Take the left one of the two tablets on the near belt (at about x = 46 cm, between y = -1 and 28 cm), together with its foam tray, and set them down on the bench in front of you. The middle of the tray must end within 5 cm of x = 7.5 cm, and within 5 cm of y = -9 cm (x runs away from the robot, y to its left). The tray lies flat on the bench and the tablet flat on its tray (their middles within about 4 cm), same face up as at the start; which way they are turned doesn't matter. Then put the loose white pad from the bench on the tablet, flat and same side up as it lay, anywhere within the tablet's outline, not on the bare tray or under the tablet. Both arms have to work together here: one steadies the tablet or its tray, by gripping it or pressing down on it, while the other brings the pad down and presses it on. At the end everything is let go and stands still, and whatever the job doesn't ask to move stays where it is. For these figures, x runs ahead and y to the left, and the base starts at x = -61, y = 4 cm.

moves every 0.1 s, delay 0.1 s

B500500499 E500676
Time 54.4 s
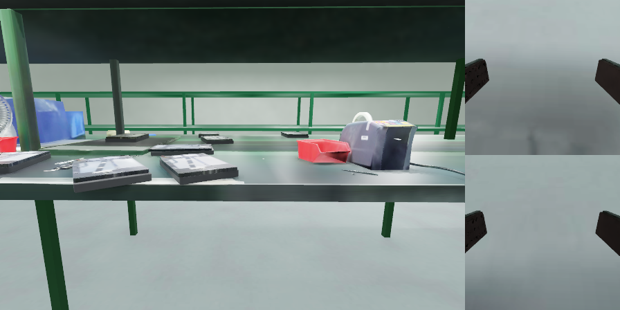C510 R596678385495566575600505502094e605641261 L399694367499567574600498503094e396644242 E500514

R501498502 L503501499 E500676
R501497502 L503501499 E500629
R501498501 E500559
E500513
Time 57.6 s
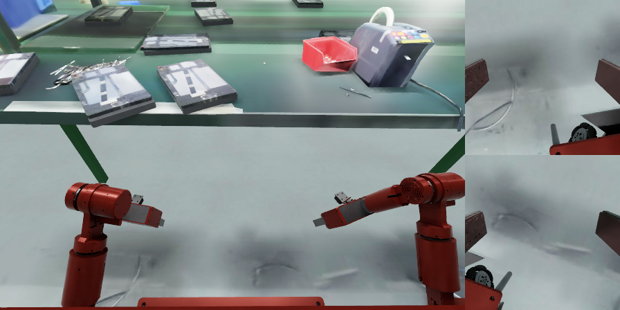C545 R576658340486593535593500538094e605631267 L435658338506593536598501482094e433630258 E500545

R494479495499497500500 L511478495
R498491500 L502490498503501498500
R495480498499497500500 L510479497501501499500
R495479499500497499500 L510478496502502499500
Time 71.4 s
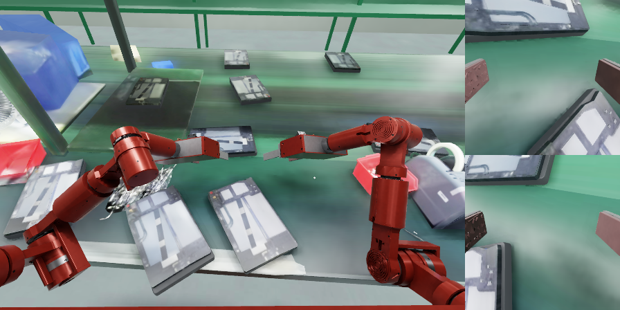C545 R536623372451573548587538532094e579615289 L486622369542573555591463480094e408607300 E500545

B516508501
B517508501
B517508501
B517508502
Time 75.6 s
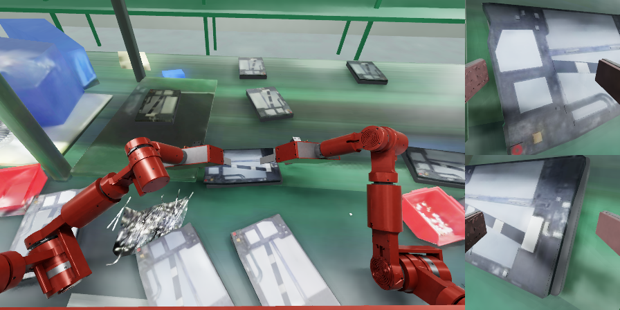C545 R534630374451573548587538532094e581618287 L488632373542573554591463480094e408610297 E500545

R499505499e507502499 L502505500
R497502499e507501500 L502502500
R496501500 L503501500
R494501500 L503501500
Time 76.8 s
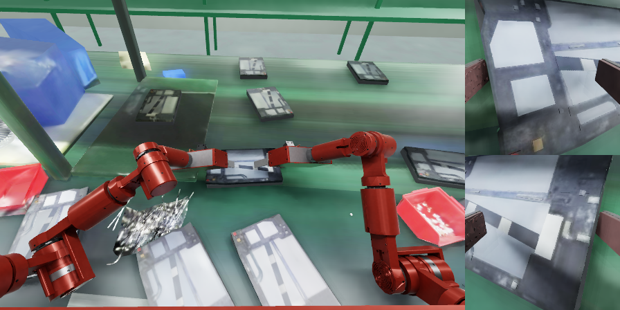C545 R530633374451573548587537532094e582619286 L491634373541573554591464480094e411611297 E500545

R496499499 L504498500
R496498499 L505498500
R495498500 L506498500
R495498499 L506497499
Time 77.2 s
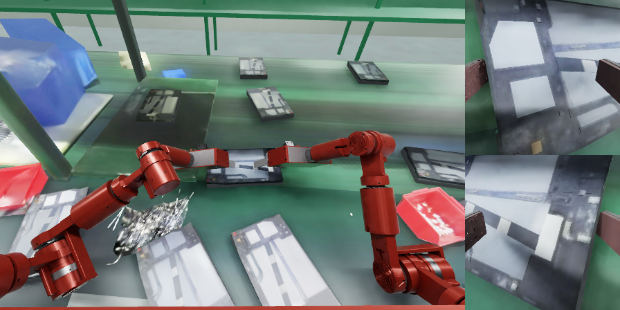C545 R530634374452574548588536531095e582619287 L491635374540573555591465481095e412610297 E500545

R496498499 L504497499
R496498499e504499501 L503498499
R497498499e504499501 L503499499
R497499499 L504499499
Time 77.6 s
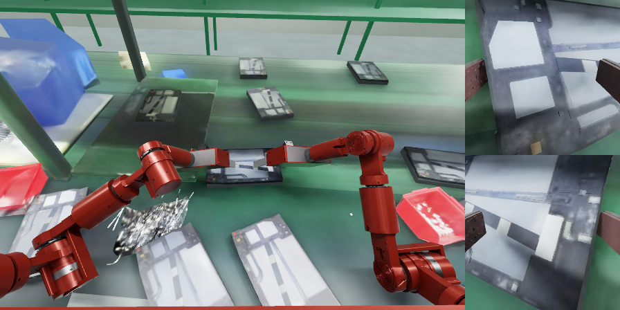C545 R530634374453574548588536531096e583618287 L491635374539574555592465481095e412610297 E500545

R496498499 L504498499
R497498499 L503498499
R497499499 L504498499
R497498499 L504498499
R497491499 L503491499
R498484498 L504484498
R500479496 L507480496
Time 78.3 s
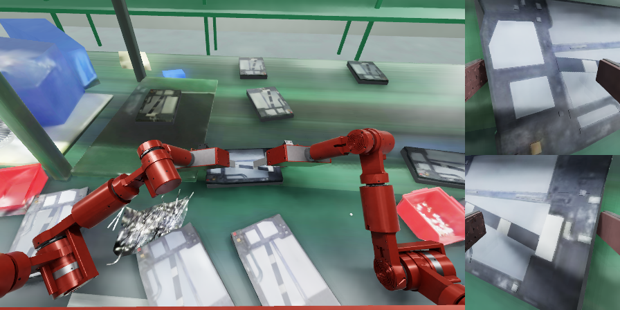C545 R530632374453574548588536531096e583618288 L491634373539574554592465481095e413610298 E500545

R501478493 L508478493
R502478493 L509477492
R503478493 L510478493
R503479492 L510478492
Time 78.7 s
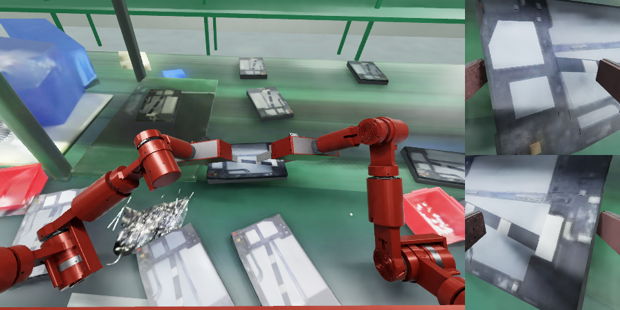C545 R532624372453574548588536530096e583615291 L493625371539574554592465482095e415606300 E500545

R503479492 L510478492
R502481493e505493508 L509480493
R501483494 L508483494e502488508
R500490497 L506490496e499491506
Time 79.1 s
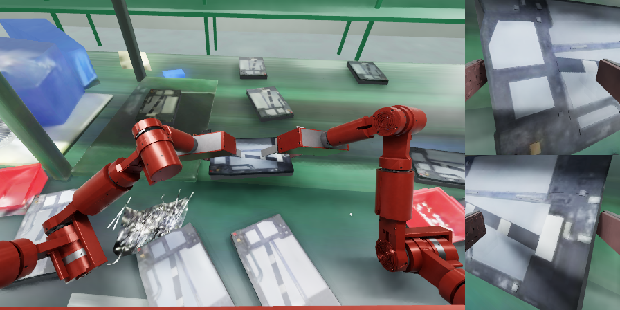C545 R534616369453574548588536530096e584612294 L495617368539574555592465482095e419603302 E500545

R498496499 L504495499
R497498499 L504498499
R497498499 L504498498
R497498499 L504498499
R497498499 L504498499
R497498499 L504497499
R497498499 L504498499
R497498499 L504498499 B496498494
R497498499 L504498499 B492496489
R497498499 L504498499 B488494484
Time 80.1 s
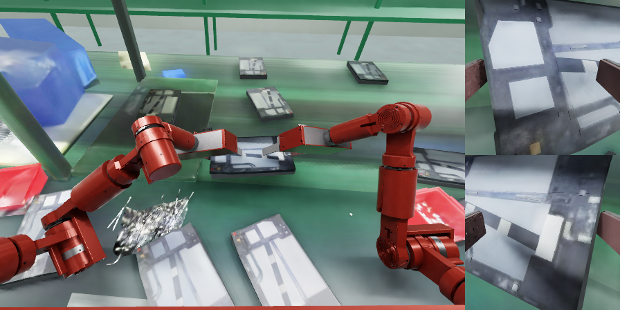C545 R534614368453574548588536530096e585612295 L496616368539574555592465482095e418601304 E500545

R497498499 L503497499 B485493481
R497498499 L504497499 B485492480
R497498499 L504498499 B485492480
R497498499 L503498499 B485492480
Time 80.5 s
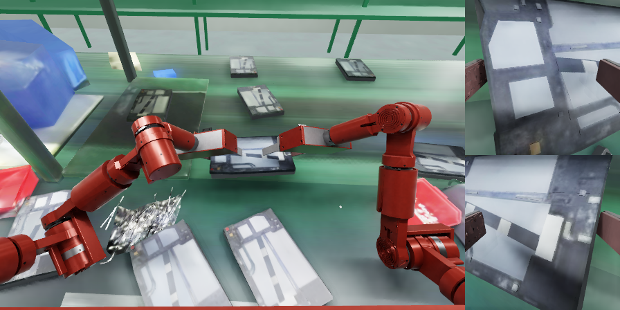C545 R534614368453574548588536530096e585612295 L496616368539574555592465482095e418601304 E500545

R497498499 L504497499 B485492480
R497499499 L504497499 B485492480
R497499499 L504498499 B485491480
R497498499 L504498499 B485491480
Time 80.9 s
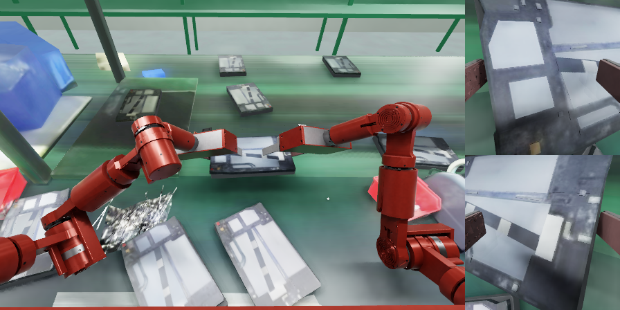C545 R534614368453574548588536530096e585612295 L496616368539574555592465482095e418601304 E500545

R497498499 L503498499 B485491480
R497498499 L504497499 B485492481
R497498499 L504497499 B485492481
R497498499 L504498499 B485492480
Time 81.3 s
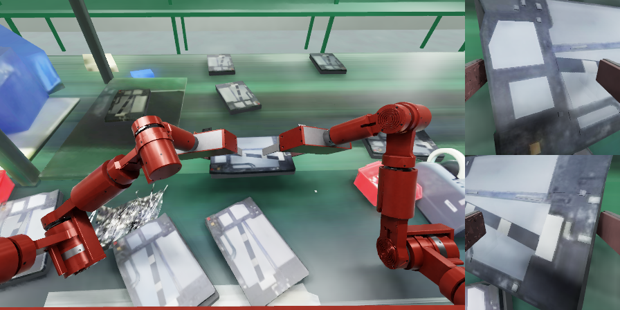C545 R534615368453574548588536530096e585612295 L496616368539574555592465482095e418601304 E500545

R497498499 L504498498 B485492480
R497498499 L504497498 B485492480
R497498500 L504498499 B485492480
R497498499 L504498499 B485492480
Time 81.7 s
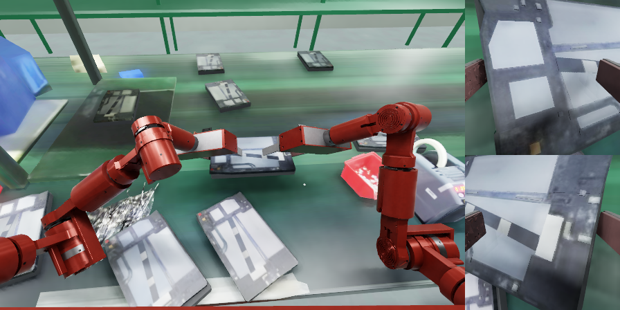C545 R534615368453574548588536530096e585612295 L496616368539574555592465482095e418601304 E500545

R497498499 L504497499 B485491480
R497498499 L503498499 B485491480
R497498499 L504498499 B485491480
R497498499 L504497499 B485492480
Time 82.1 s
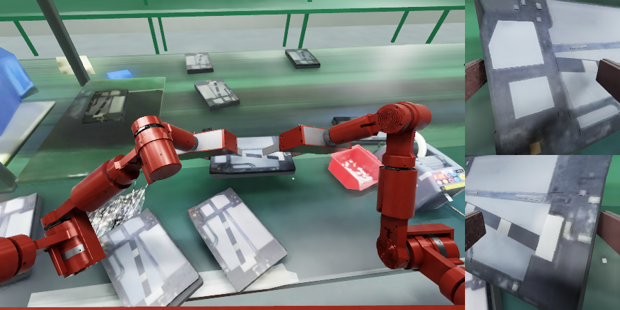C545 R534614368453574548588536530096e585612295 L496616368539574555592465482095e418601304 E500545

R497498499 L504498499 B485492480
R497498499 L504498499 B485492480
R497498499 L504497499 B485492480
R497498499 L504498499 B485491481
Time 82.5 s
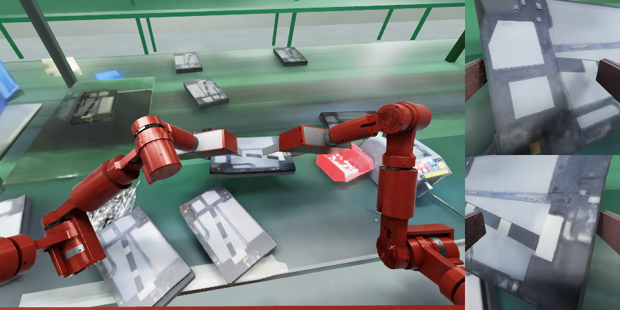C545 R534614368453574548588536530096e585612295 L496616368539574555592465482095e418601304 E500545

R497498499 L503498499 B485491480
R497498499 L504497499 B485491480
R497499499 L504497499 B485492480
R497499499 L504498499 B485492480
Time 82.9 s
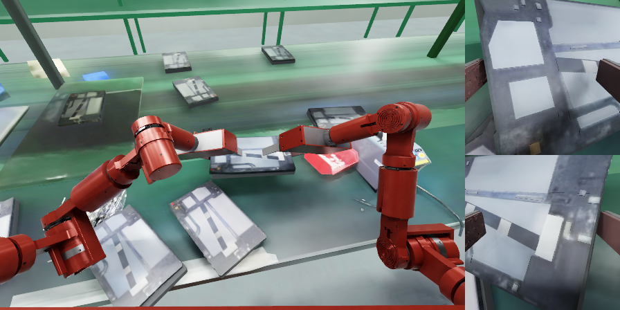C545 R534614368453574548588536530096e585612295 L496616368539574555592465482095e418601304 E500545

R497498499 L504498499 B485492480
R497498500 L504498499 B485492480
R497498499 L504498499 B485492480
R497498499 L504497499 B485491480
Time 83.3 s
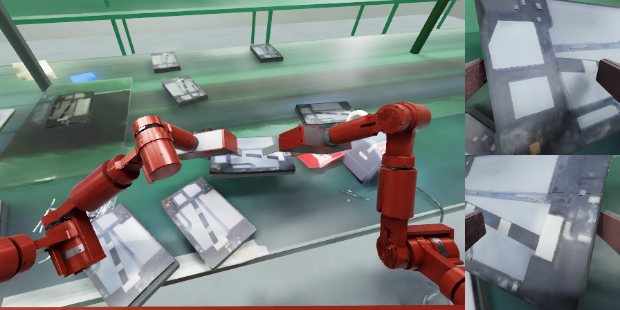C545 R534615368453574548588536530096e585612295 L496616368539574554592465482095e418601304 E500545

R497498499 L504497499 B485491480
R497498499 L504498499 B485491480
R497498499 L504498499 B485492481
R497498499 L504497499 B485492481
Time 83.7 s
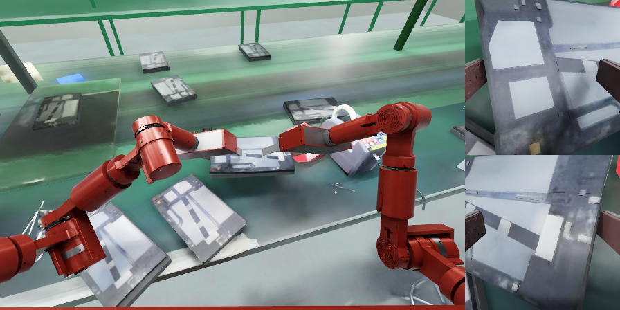C545 R534614368453574548588536530096e585612295 L496616368539574555592465482095e418601304 E500545

R497498499 L504497498 B486492480
R497498499 L504498498 B486492480
R497498499 L504498499 B486491480
R497498499 L504498499 B485491480
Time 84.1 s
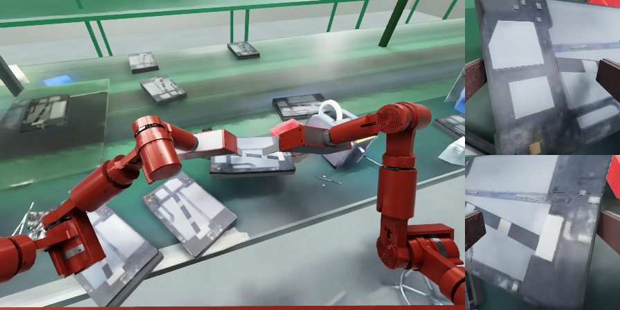C545 R534614368453574548588536530096e585612295 L496616368539574555592465482095e418601304 E500545

R497499499 L504497499 B485491480
R497498499 L504497499 B489494486
R497498499 L504498499 B493496491
R497498499 L504498499
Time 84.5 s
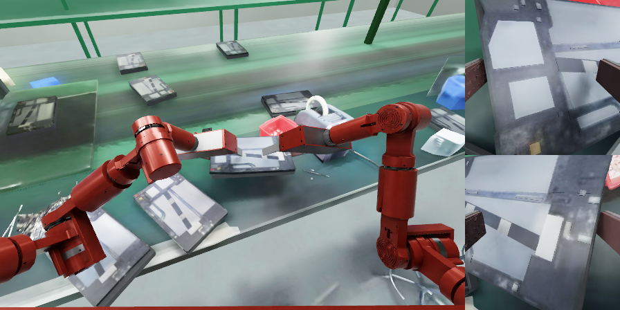C545 R534614368453574548588536530096e585612295 L496616368539574555592465482095e418601304 E500545

R497498499 L504497499
R497498499 L504497499
R497498499 L504498499
R497498499 L504498499
R499498494500504501500 L505497497500505499500
R501498488500507501500 L507498495500508499500
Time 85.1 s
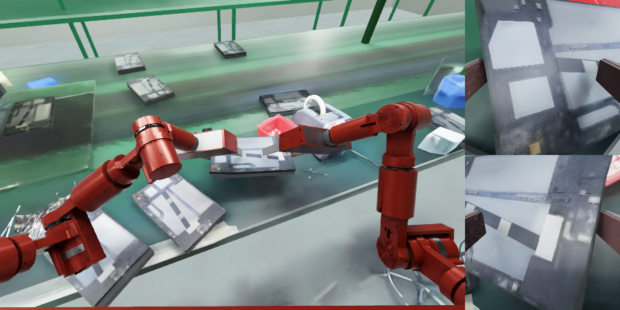C545 R535614368454574549589536529096e585612295 L496616368540574554592465481095e418601304 E500545

R500499489500505500500 L507498496500507499500
R499505494500503500500 L505503497500505499500
R498510496 L504509498500503499500
R498511496 L505510498
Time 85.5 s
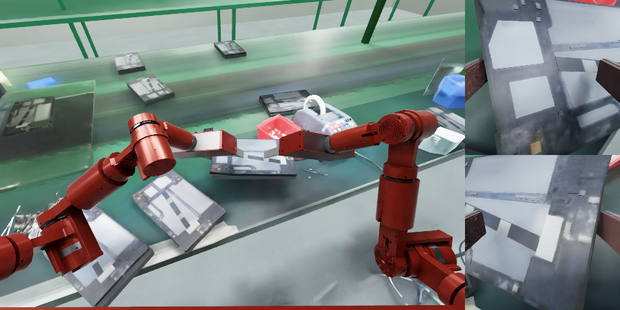C545 R536616365458574552591536522096e584615292 L497617367544574551590465474095e416601304 E500545

R498511497 L505510498
R498511498 L504511498
R498512498 L504511498
R497508498 L504507499
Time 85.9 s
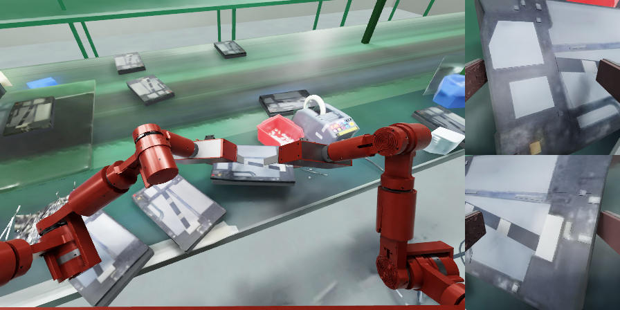C545 R536622364458574552591536521096e584618288 L497623367544574550590465473095e415604302 E500545

R498505494501503501500 L505505498500504499500
R500505491501506501500 L506506496500507499500
R500507489500506500500e502508489 L506507495500508499500
R499504493500503500500e504504494 L506503497500505499500
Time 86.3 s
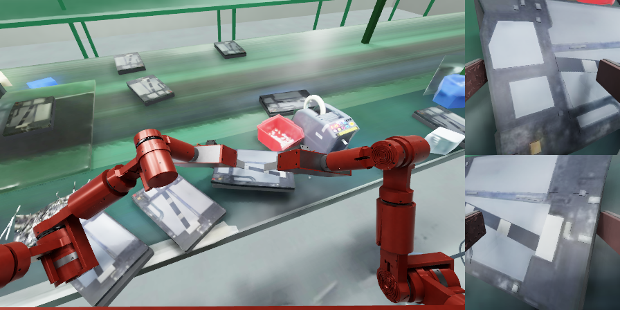C545 R537625361461574555592536516096e584622283 L498626366547574548588465468095e413605301 E500545

R499504493500503501500 L506502497500505499500
R500504489501506501500 L507504495500507499500
R500505488501507500500 L507505495500507499500
R499503492500504500500 L506503496500505499500
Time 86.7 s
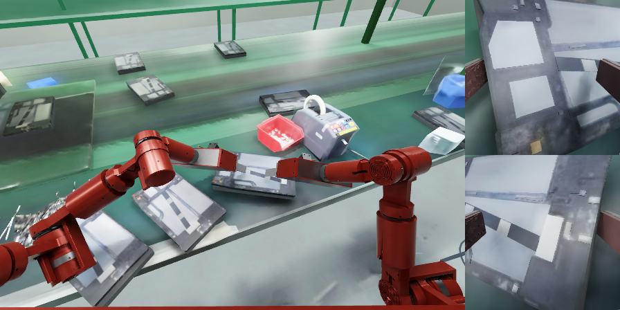C545 R538628357466574558593536508096e584625279 L500629365551574543585465460095e411606301 E500545

R498504493500503501500 L506504496500505499500
R499507492500504501500 L506506496500506499500e501505496
R499506493500503501500e504504493 L505505497500505499500e502505496
R498504497e507503496 L505504498
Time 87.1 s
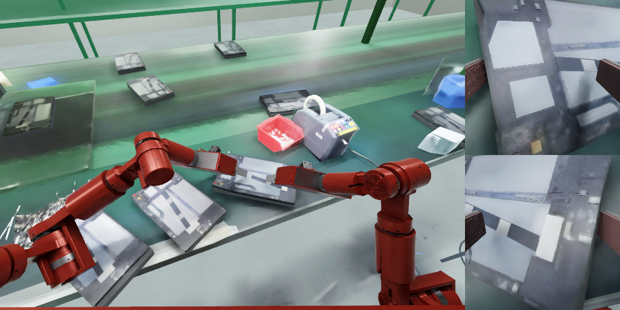C545 R538631353470574560593536502096e584627274 L501632364554574540582465454095e410607300 E500545

R498505500 L504505498
R498505500 L503505498
R497504500 L503505498
R503502498 L497502500
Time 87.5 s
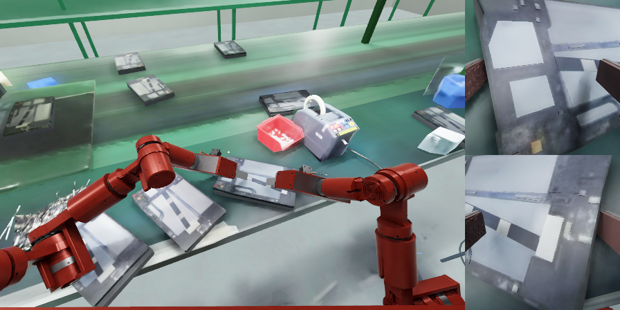C545 R539633353470574560593536501096e586628273 L501634364555574539581465453095e410608299 E500545

R508500497 L492499501
R506499498 L495500500
R508496498 L492497502
R512493497 L488492503
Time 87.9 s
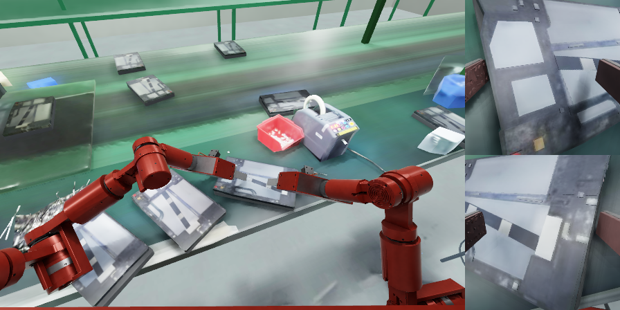C545 R540633352468573560592538503095e587629272 L501634363557573538580463452094e408608299 E500545

R509487498 L491487503
R504483499 L496483502
R502482500 L498482501
R502482499 L498482501
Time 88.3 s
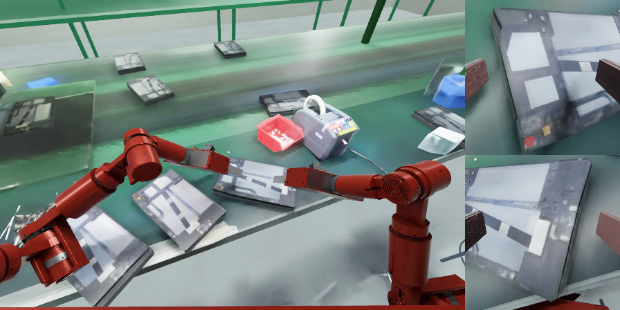C545 R543628351469573560593537503095e588627275 L497629364557573538580463452094e406606301 E500545

R501489499 L499489500
R500497500 L500497500
hold
hold
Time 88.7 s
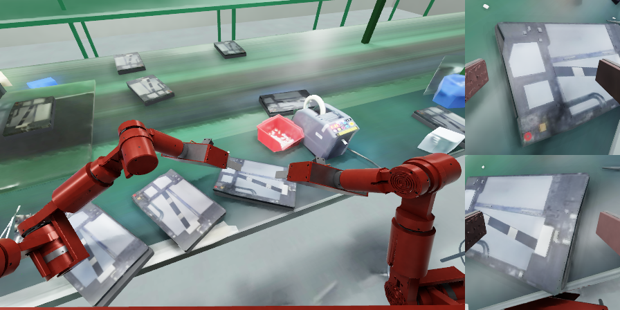C545 R544624352468573561593537503095e588625279 L497625365557573538580464452094e406604302 E500545

R501501500497498497460 L502498499503506499460
R501502501493495494460 L504496498506513498460
R502501502492493493460 L503497498506516498460
R502500501492493493461 L503497498506516499460
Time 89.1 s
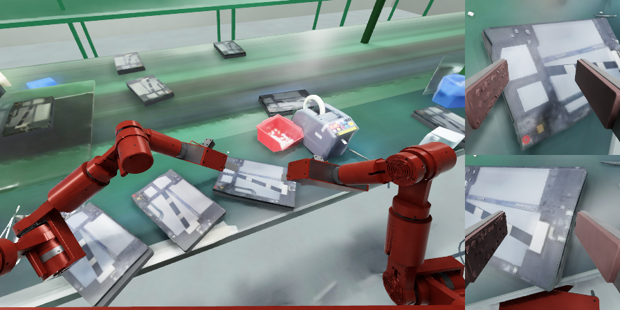C545 R544625351470579554594532505050e587622284 L499624363563570534571465439049e403604302 E500545

R502500501492493493477 L504496498507515499460
R502501501492493492500 L504495498507515498478
R502501501492493492500 L504496498506516498500
R502501501492493493500 L504496498506516498500
